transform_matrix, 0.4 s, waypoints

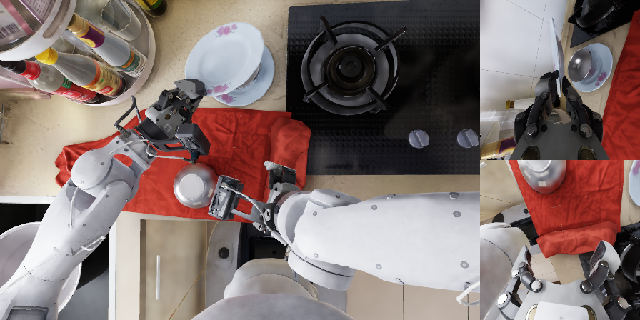R 241 27 118, 11 36 -93, 96 -29 0, 119. L 451 157 150, 73 -64 -24, -46 -19 -87, 4. Camera 298 7 700, 2 12 -99, 1 -99 -12
right matrix: 0.269 0.957 0.110 0.241 0.887 -0.290 0.360 0.027 0.376 0.001 -0.927 0.118; gripper: 0.119
left matrix: -0.510 -0.458 0.728 0.451 -0.743 -0.193 -0.641 0.157 0.434 -0.868 -0.242 0.150; gripper: 0.004

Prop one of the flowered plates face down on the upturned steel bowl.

right matrix: 0.269 0.957 0.110 0.241 0.887 -0.290 0.359 0.027 0.376 0.001 -0.927 0.118; gripper: 0.121
left matrix: -0.061 -0.723 0.688 0.399 -0.448 -0.596 -0.667 0.179 0.892 -0.349 -0.287 0.181; gripper: 0.000
